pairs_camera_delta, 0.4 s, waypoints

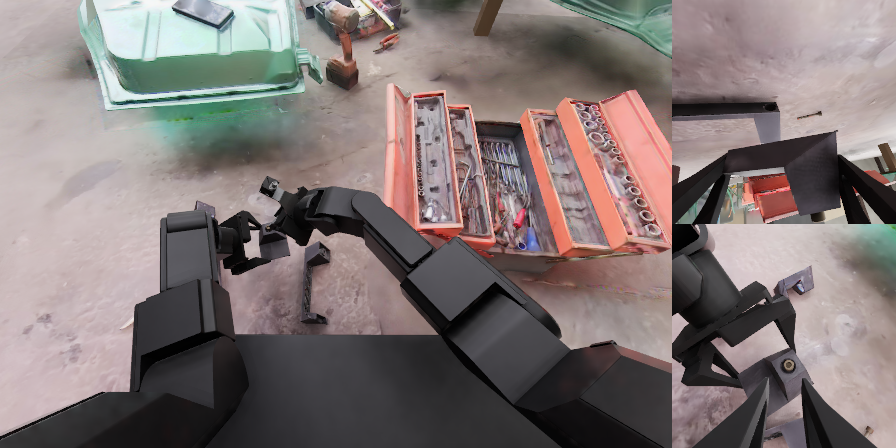R -126 -5 637, -72 12 68, 31 -83 47, 25. L -174 49 704, 55 13 83, -25 -92 31, 81. Base. Camera 758, 0 -49 -87

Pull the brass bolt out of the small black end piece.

R: position x=-3 y=-3 z=+15 rotation rx=+0.8 ry=+0.5 rz=+1.1 grip=-1 | L: position x=+0 y=+0 z=+0 grip=-21 | base forward=+0 left=+0 turn_left=+0.0
